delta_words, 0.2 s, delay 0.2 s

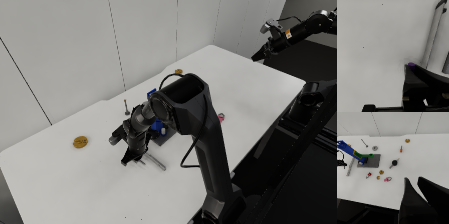R 348 405 737, -56 75 34, 61 10 79, 24. L -119 654 431, -14 98 10, 56 0 83, 14. Camera 686, 0 69 72, 100 0 0

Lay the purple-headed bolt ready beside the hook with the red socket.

R right 0 tipaway 0 open 1 L right 65 up 44 near 16 tipnear 1 cw 11 tipright 1 close 14
